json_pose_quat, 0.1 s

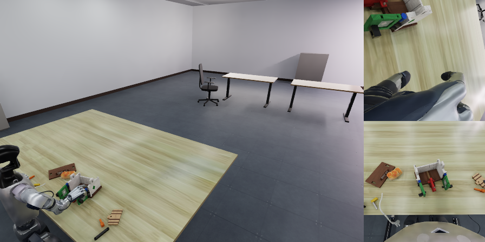R 242 -251 214, 73 29 -62, 68 -20 70, 41, tips -2 69 136, 0 124 134, -12 81 87, -26 81 86, -39 85 77. L 133 459 5, -3 14 -99, 99 14 -1, 13, tips 4 82 131, 2 111 132, 12 82 88, 27 82 88, 40 85 79. Camera -206 -1270 1109, 76 50 -41, 55 -84 0
{"right": {"position": [0.242, -0.251, 0.214], "rotation": [0.156, 0.662, 0.611, 0.405], "gripper": 0.041, "thumb": [-0.002, 0.069, 0.136], "index": [0.000, 0.124, 0.134], "middle": [-0.012, 0.081, 0.087], "ring": [-0.026, 0.081, 0.086], "little": [-0.039, 0.085, 0.077]}, "left": {"position": [0.133, 0.459, 0.005], "rotation": [0.055, -0.655, -0.752, -0.044], "gripper": 0.013, "thumb": [0.004, 0.082, 0.131], "index": [0.002, 0.111, 0.132], "middle": [0.012, 0.082, 0.088], "ring": [0.027, 0.082, 0.088], "little": [0.040, 0.085, 0.079]}}

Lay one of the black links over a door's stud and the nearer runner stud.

{"right": {"rotation": [0.155, 0.662, 0.611, 0.405], "gripper": 0.045, "thumb": [-0.002, 0.070, 0.136], "index": [0.000, 0.123, 0.134], "middle": [-0.011, 0.081, 0.086]}, "left": {"position": [0.133, 0.460, 0.005], "rotation": [0.056, -0.655, -0.753, -0.044], "gripper": 0.000, "little": [0.040, 0.086, 0.079]}}
